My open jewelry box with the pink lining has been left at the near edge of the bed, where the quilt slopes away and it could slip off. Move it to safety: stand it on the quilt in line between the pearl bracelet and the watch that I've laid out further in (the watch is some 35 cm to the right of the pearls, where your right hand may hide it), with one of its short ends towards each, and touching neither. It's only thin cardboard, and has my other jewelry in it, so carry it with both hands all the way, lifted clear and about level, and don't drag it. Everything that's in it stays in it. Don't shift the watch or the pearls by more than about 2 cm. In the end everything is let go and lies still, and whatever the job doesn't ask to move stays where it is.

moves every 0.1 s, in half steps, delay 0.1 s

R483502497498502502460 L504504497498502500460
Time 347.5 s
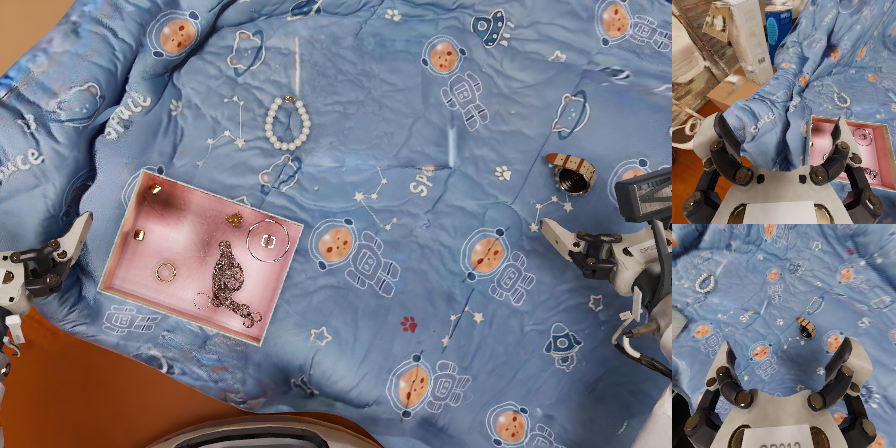C578 R586675296477558578596501527127e575671180 L441663293514525596599501486126e424657154

R466504495498504502460 L505506497496504501460
R430508488497504505460 L511512494492506500460
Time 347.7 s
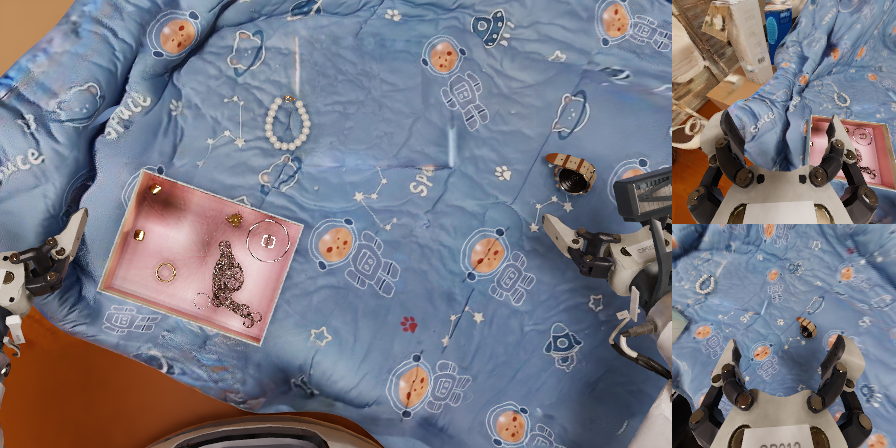C578 R584676295478558578597502526105e574671180 L442664292514526595599501485105e424657154

R405512485495506507460e459504468 L516516490490508500460
R382514482496508509460e447502462 L518520490490512500460
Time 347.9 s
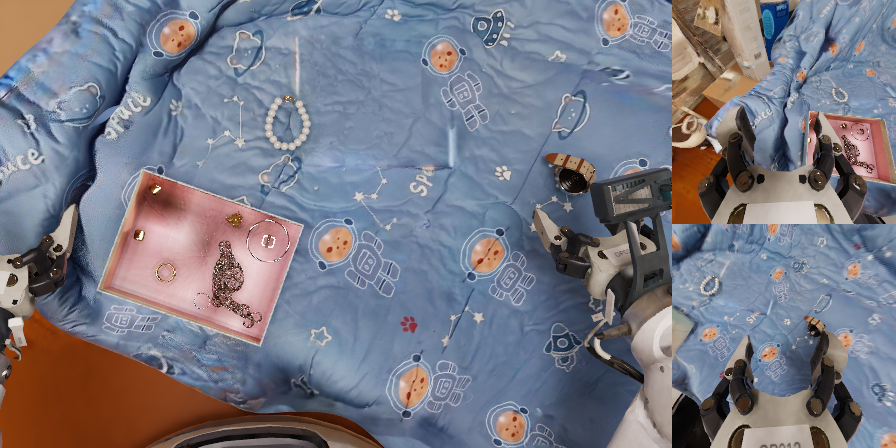C578 R577677294479559578597504523076e569671178 L443665292516530594599500483077e423657154

R373518479496508509469 L522526489488514500468
R366518477494508511485 L520532488486512503483
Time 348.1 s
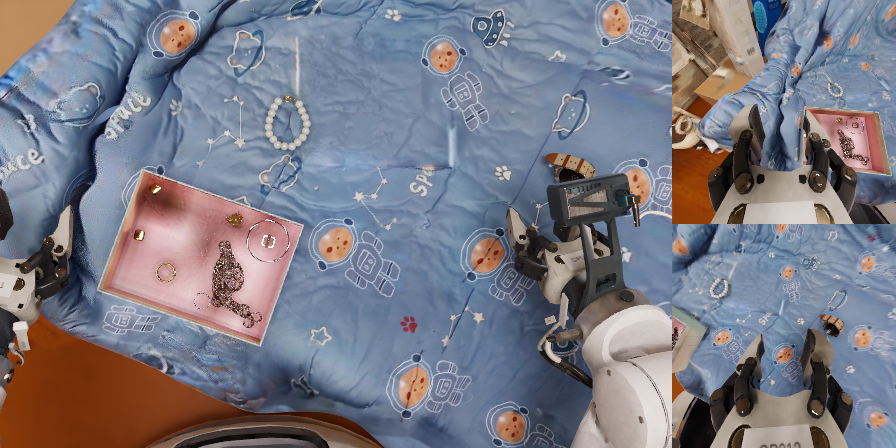C578 R567678293481560578598507519048e564672174 L445668290521533592598500478049e422656155

R369520478494508511495 L520534488486512503494
R367522479495508513500 L522538487486514501500
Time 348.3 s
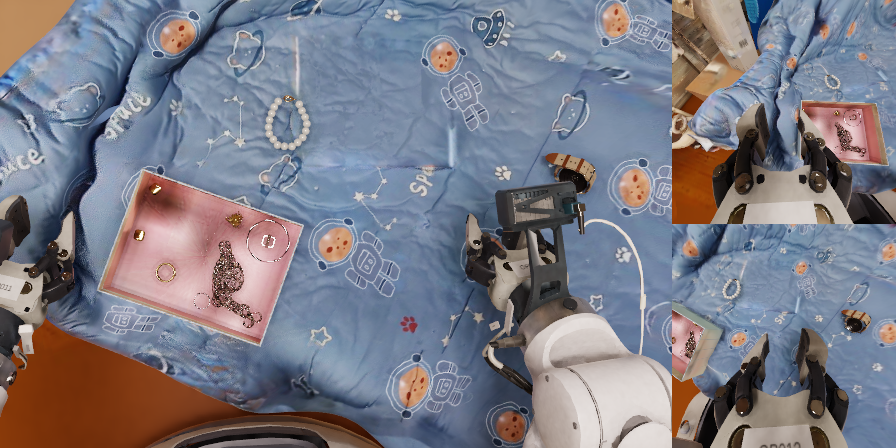C578 R554680291482561577598510514038e556671170 L447671289524538589597499474039e421656155

R368526476493510514500 L520542488484514501500
R368530476493510514500 L520548488484516501500
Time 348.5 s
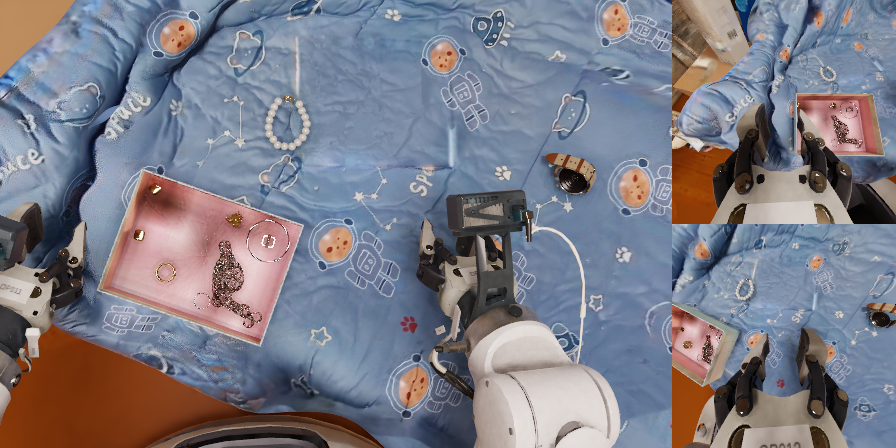C578 R542682289483561577598514510038e549670167 L449675287528543586595498470038e420656156

R368534476491510514500e468488476 L520550490484516501500
R417524483494504509500e509500492 L511532494490508500500e492500512
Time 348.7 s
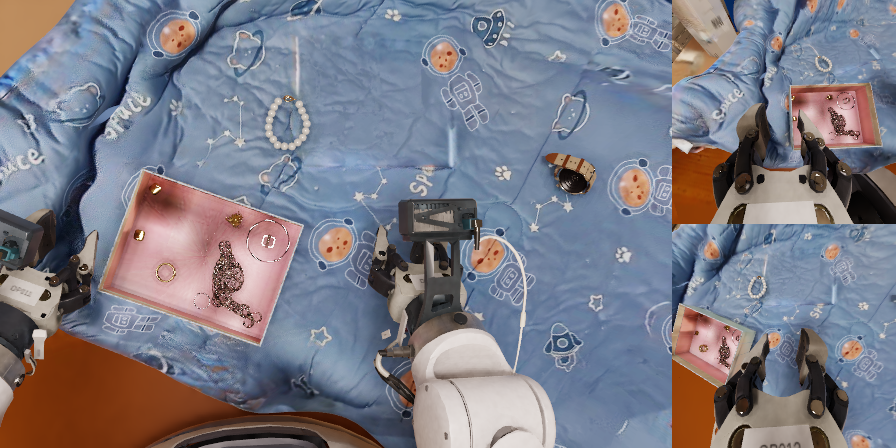C578 R530685287484562576598520504038e544668164 L451680286533548582593496464038e418656157

R466510493e529508504 L504510499e497500505
R458516492496504503500 L509524496492508502500
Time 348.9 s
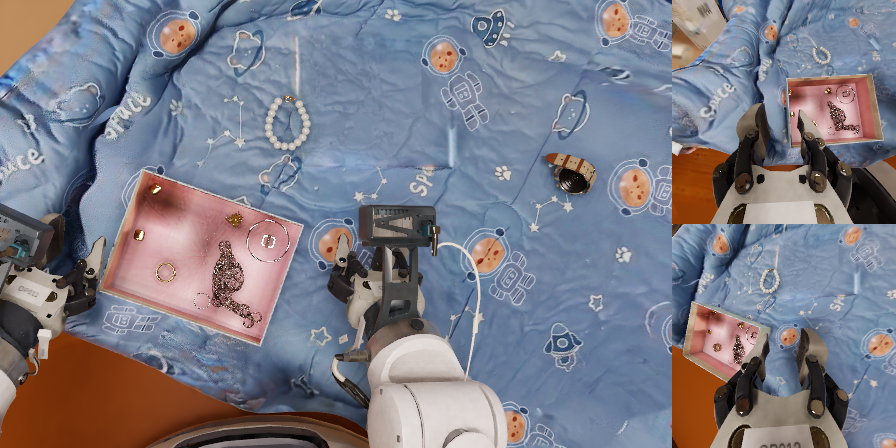C578 R523687285483563575597522503038e545668163 L452683285535550579593495463038e417656158

R458514494496504503500e505502503 L507522496492506502500e496500509
R468506494e522506508 L502510500e499500504
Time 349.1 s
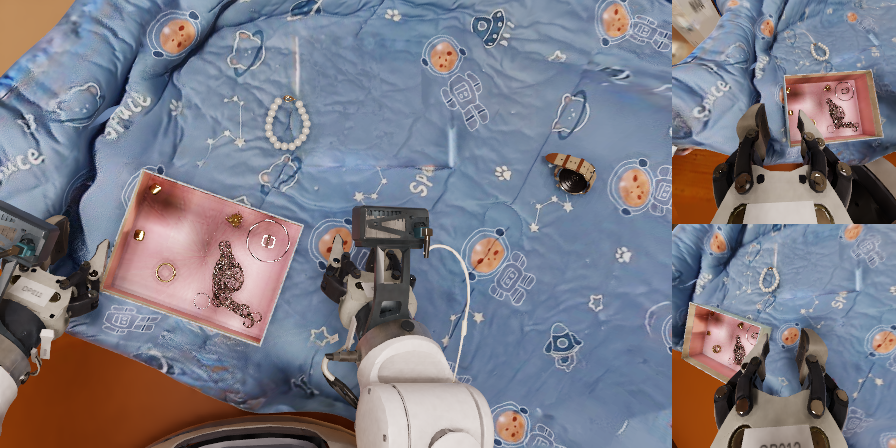C578 R520689285484564575597523501038e546668164 L453685285536552577592495461038e417656159

R458514494499506504500 L509522496494506499500
R456514495499506504500e501502506 L509522496494506499500e496500509
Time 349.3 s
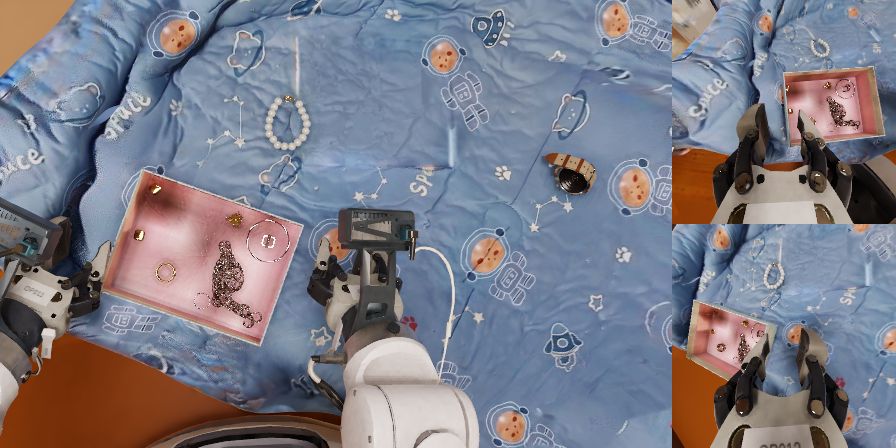C578 R517689285485564575597524499038e547669164 L453686285537553576591494460038e417656159

R447522489495502505500 L507528496492508502500
R474512495e511504512 L505516497496506501500e497500507
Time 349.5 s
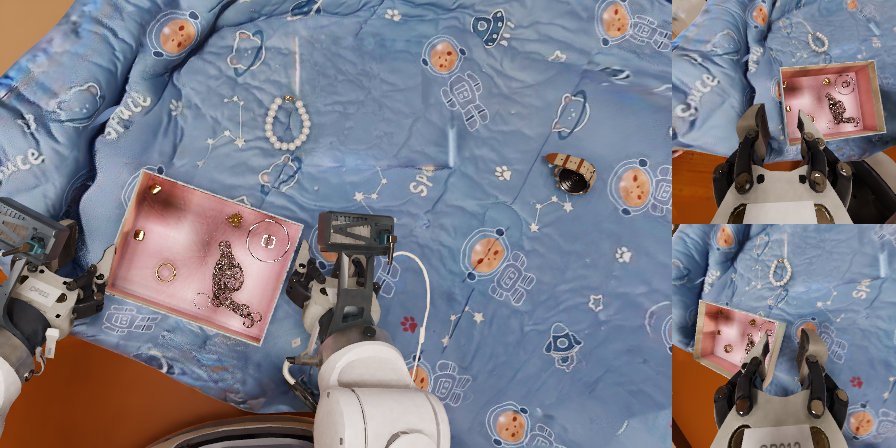C578 R512691284485565575596526497038e546669164 L454689284539555574590493458038e416656160

R483504497e521506514 L502508500e500500502
R473508497498504502500 L505518497496504499500
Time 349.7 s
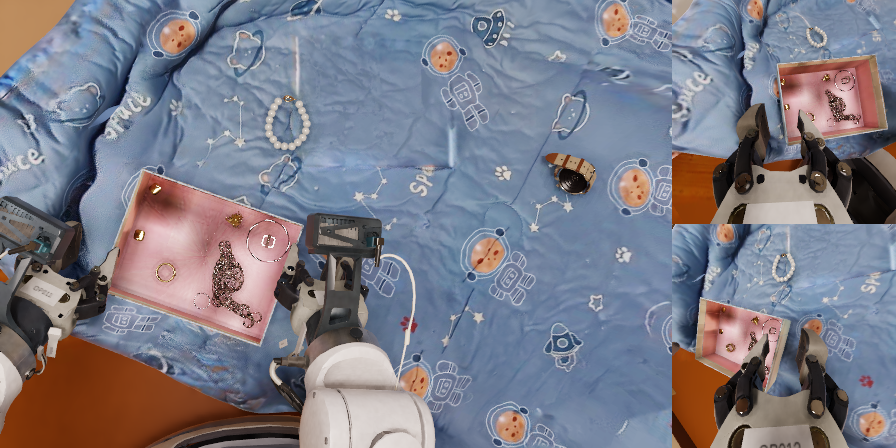C578 R510692283484565574596527496038e547669165 L454690284540556572590493456038e416656161

R473510497e504502511 L504516497e497500507
R470510494499502504500 L504516499496504501500
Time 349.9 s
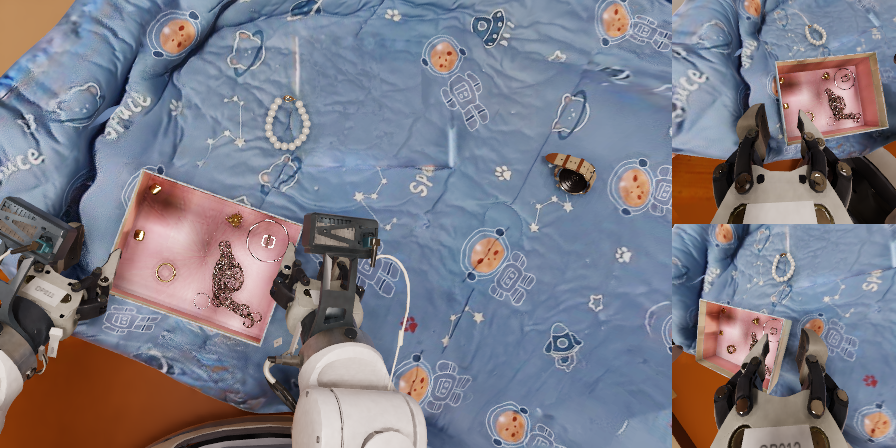C578 R507693283485566574596528494038e548669166 L455692284541557571589492455038e416656161

R479508498498502502500 L504516499496504501500
R481508496 L504512497
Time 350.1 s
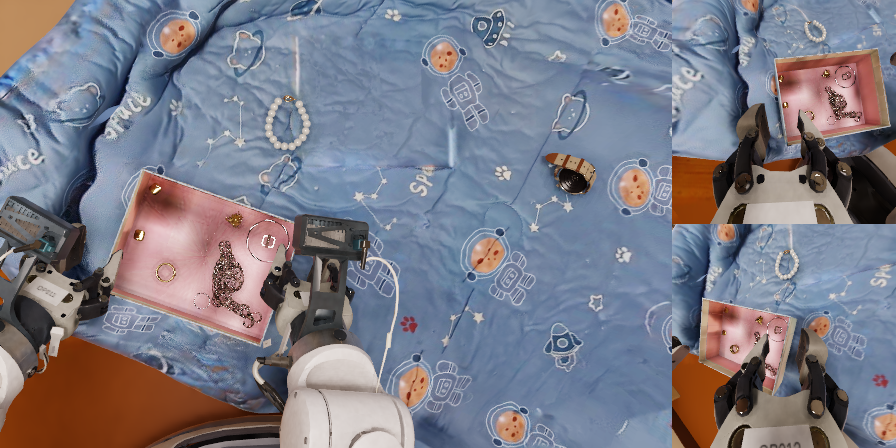C578 R505694283485566574596529493038e548669167 L455693284541558570589492455038e415656162

R492504500 L502504500
hold
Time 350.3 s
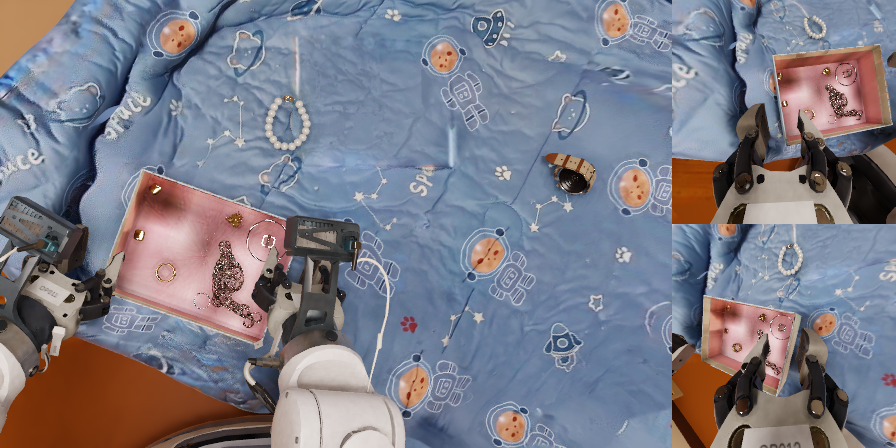C578 R504695282485566573595529493038e547669167 L455694283542559569588491454038e415656162

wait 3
R500504500 L502506500
R500510498 L502512498
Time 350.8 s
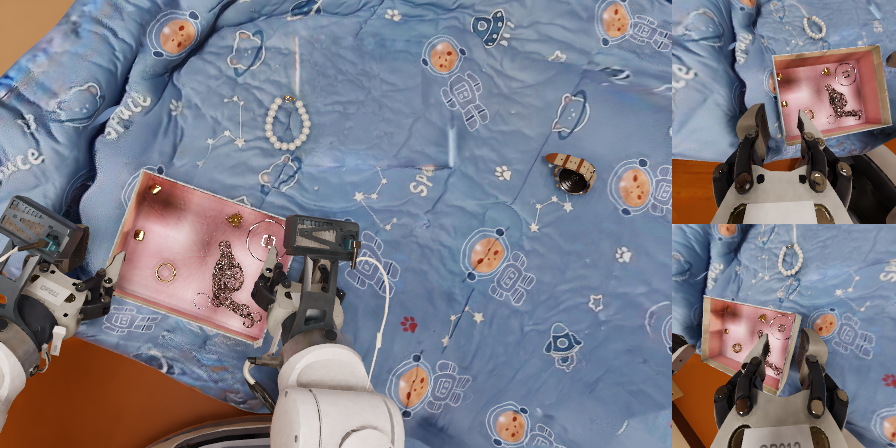C578 R504695283485566573595529493038e547669167 L455694283542559569588491454038e415656162

R500514498 L502512498
R501516496 L500514498
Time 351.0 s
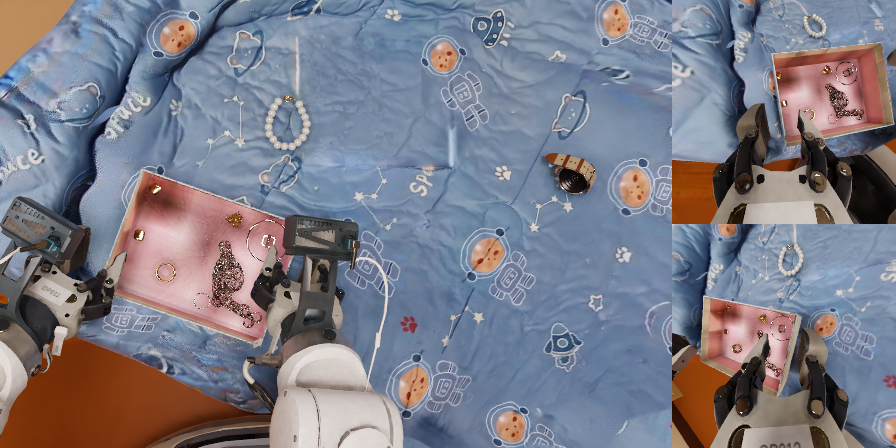C578 R503695283485566574595530493038e547669167 L455695283542559569588491454038e415656162

R504518497 L502516498
R504516497 L502516498
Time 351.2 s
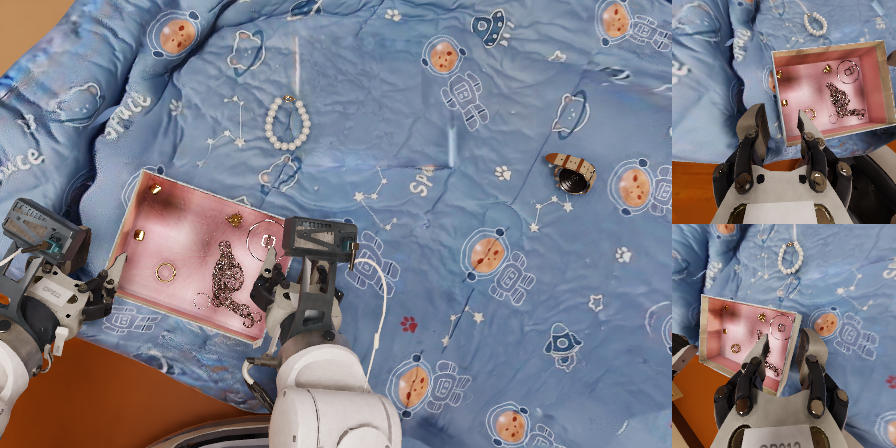C578 R503696283485566574595530493038e547669167 L455697283542559569588491454038e415656162

R504518497500500498500e515504501 L502514500
R502518498e515504503 L502516500
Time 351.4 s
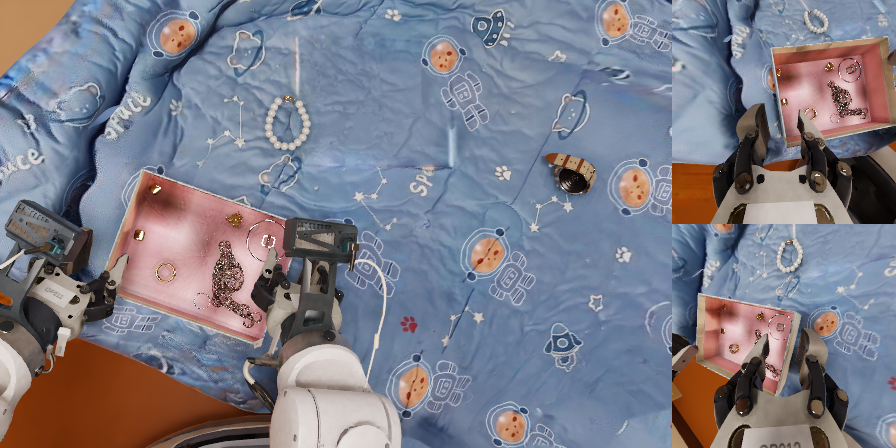C578 R504698283485566574595530493038e548669167 L455698283542559569588491454038e416656162

R500514498 L502514500
R498512500502500498494 L502512500500500498494
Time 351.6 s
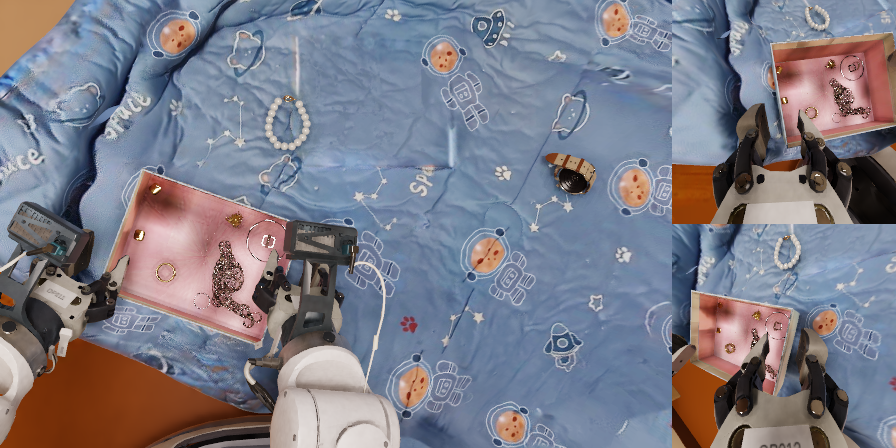C578 R504700282485566573595529493038e549670167 L455700283542559569588491454038e416656162

R500514500500500498494 L500514500500500498494
R500514498 L500512500500500498495
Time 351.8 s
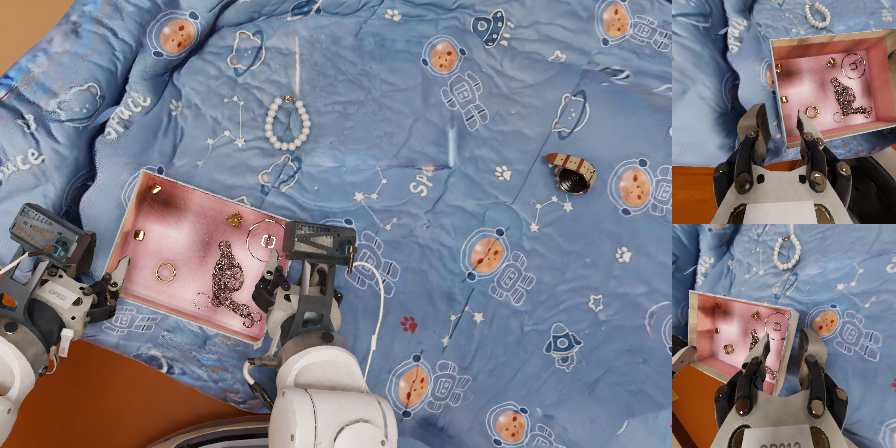C578 R504701283486566574596528493034e549670167 L455701283542559569588491454035e416656162

R500512498500500500488 L500512502500500498488
R502514500502500500494 L502512502502500500488
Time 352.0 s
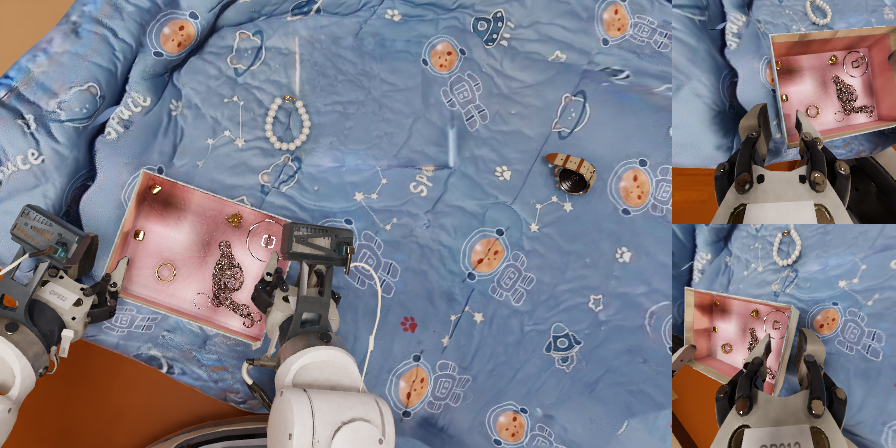C578 R504702282486566574596528493030e549670167 L455702283542559569588490454031e416656163

R502516498500500500488 L502514502502500500488
R502512498498500498488 L502508500500500500488
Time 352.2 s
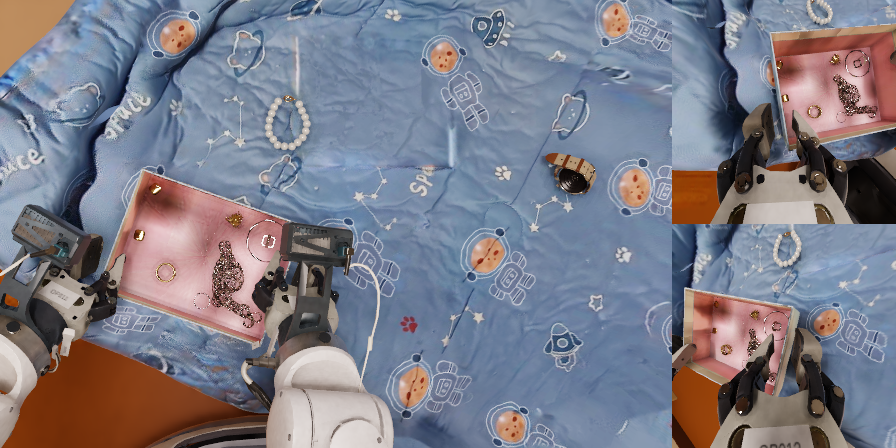C578 R503703283486566574596528493023e549670166 L455704283543559569588490454021e416656163

R502506498500500498488 L500504500500500500489
R502502500500500500491 L500498500500500500491
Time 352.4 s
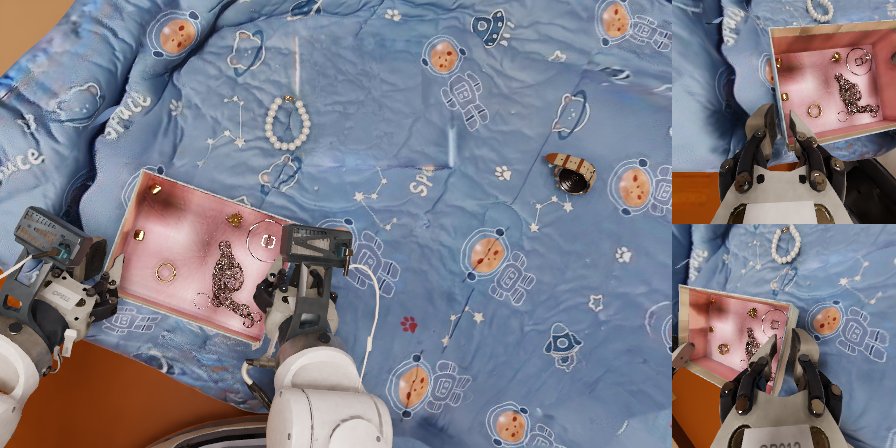C578 R504704282486566574596528493014e549670166 L455705283543559569588490454013e416656163

R502502500500500500493 L500498500500500500493
R500502498500500500494 L500498502500500500495
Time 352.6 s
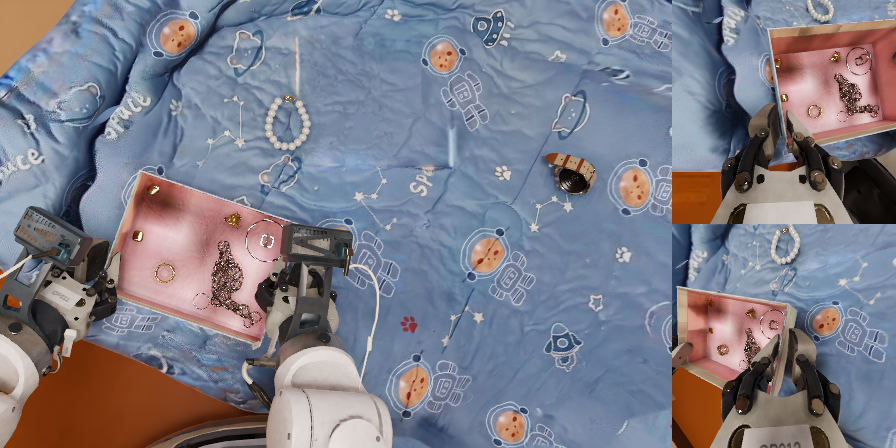C578 R504704282486566574596528493009e549670166 L455705283543559569588490454006e416656163

R500502498500500500495 L502498502502500500495
R500502498500500500495 L502498502502500500495
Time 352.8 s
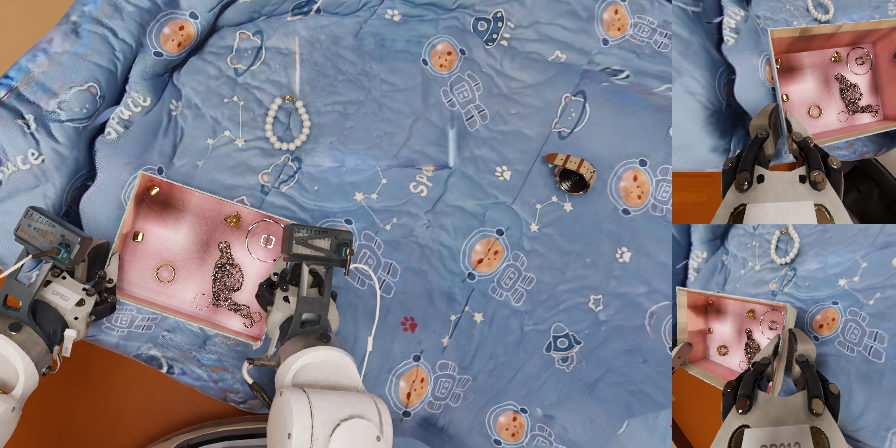C578 R504704283486566574596528493008e549670166 L455704283542559569588490454005e416656163

R500502498500500500504
L502500500500500498504
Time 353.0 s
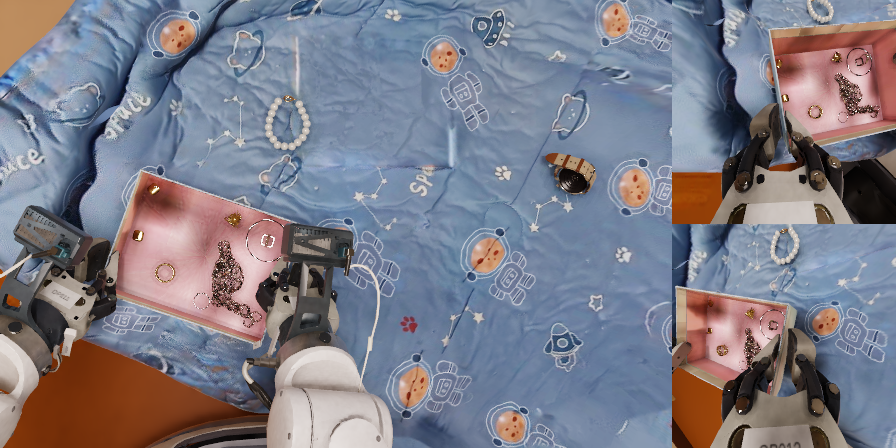C578 R504704283487566574596528493008e549670166 L455704283542559569588491454004e416656163

hold
R500492498494500501500 L502490498494500501500
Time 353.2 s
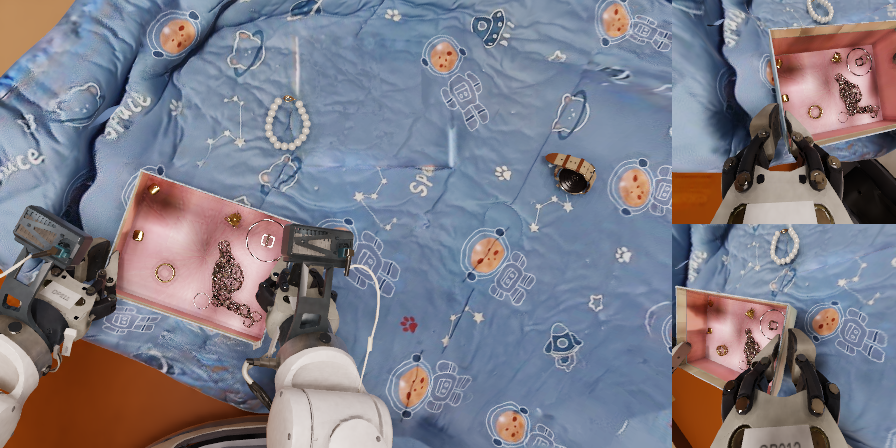C578 R504704283487566574596528493008e549670166 L455704283543559569588490454004e416656163

R499482496490500502500 L502478498490500502500
R498462500484500503500 L500458500486500503500
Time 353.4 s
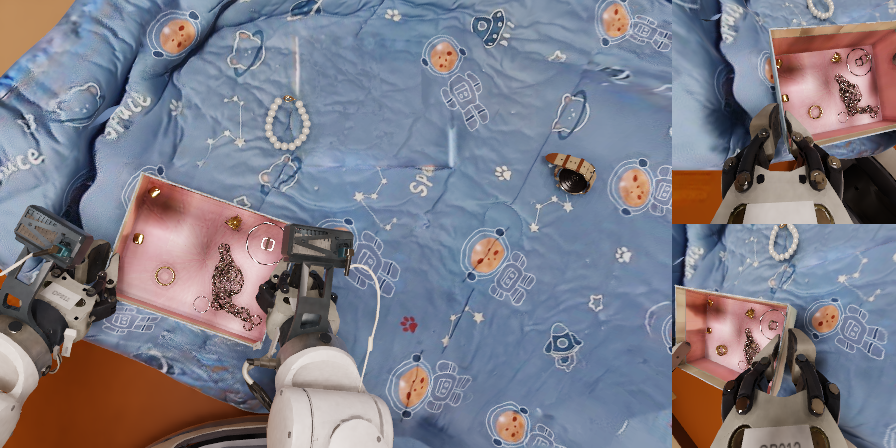C578 R504704281487568572596528492008e549670167 L455704282542561567588489454004e416657163

R497446505483498506500 L500444502484500501500
R498446511487500505500 L499442506488500500500
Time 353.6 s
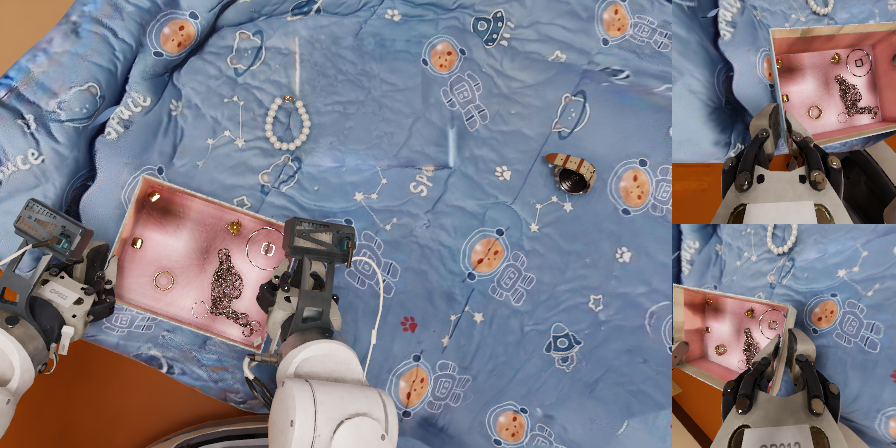C578 R504701280486574566596527490008e548670170 L455701281542566562588487455004e416657165

R498454509491500504500 L499452506490500502500
R497472507 L501472504
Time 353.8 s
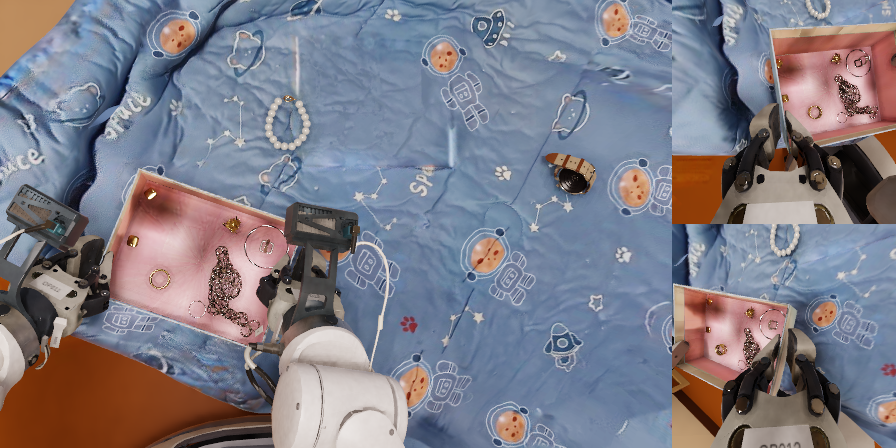C578 R504697280485577562595528489008e547670173 L455696281541570559588485456004e415657167

R500482508 L501486506
R501492504 L500496502
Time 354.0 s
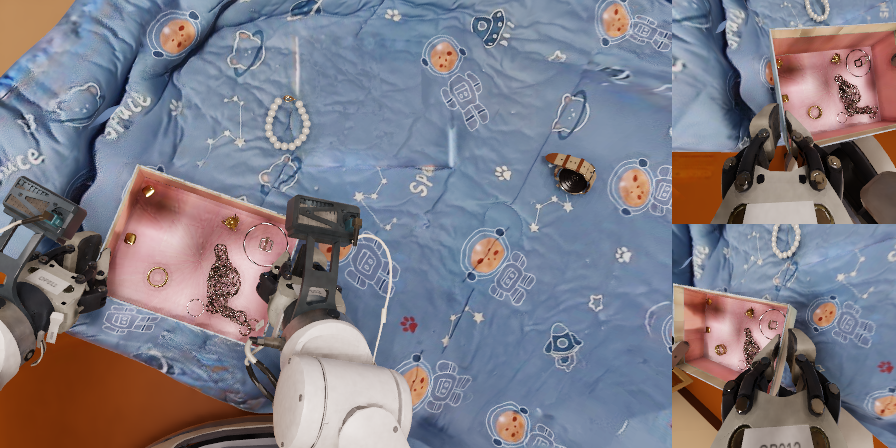C578 R504695281484577561595529488008e546670175 L455694282541571558589485456004e415657169

R501494504
R499494504
R498494502
R498494502
R501494504
R501494504
R498494502
R498494502
R499494504
R499494504
R498494502
R500494502
R500494502
R498494502
R498494502
R500494502
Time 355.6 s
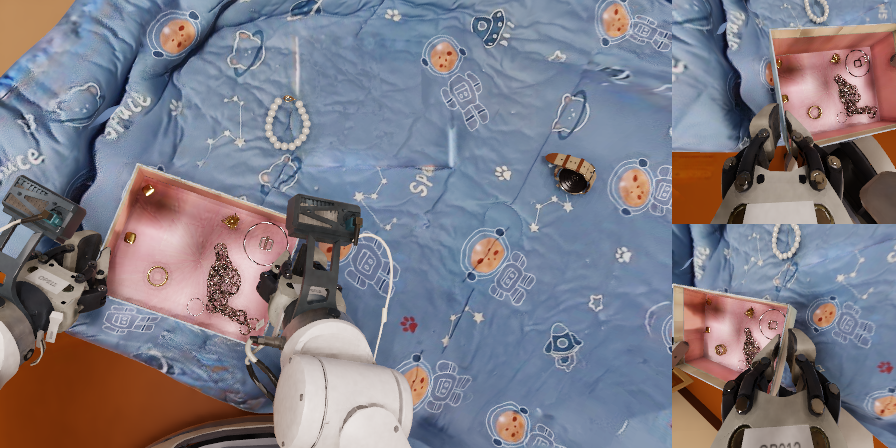C578 R504695281484577561595529488008e546670175 L455693282541570558589485456004e415657169

R500494502
R498494502
R498494502
R500494502
R500494502
R498494502
R508494509 L509500504
R517494513 L518500508
R531494522500500498500 L532500516500498500500
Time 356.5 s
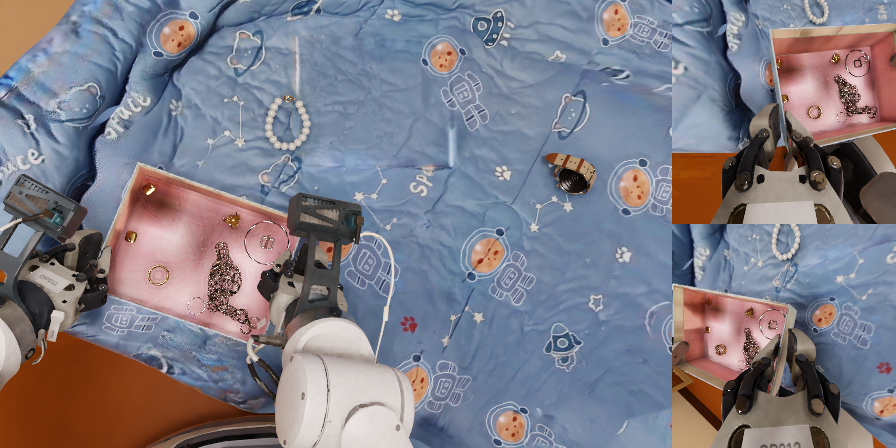C578 R505695282484577561595529488008e547670176 L456693283541570558589485456004e416657170

R541492528499500496500 L541498520
R555490538499500496500 L557496527500496498500
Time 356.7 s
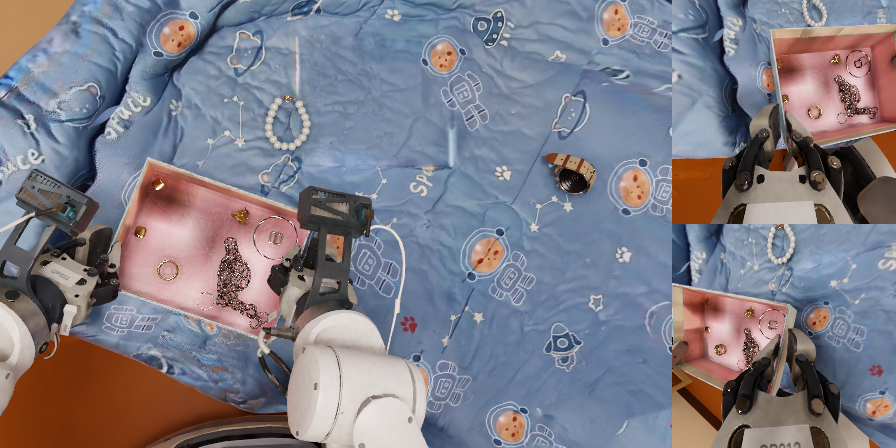C578 R508695284485578561595528488008e548670177 L459693284540570559589485457004e417658172

R564492544499500494500 L566498531
R576492550501502494500 L577498535500496500500
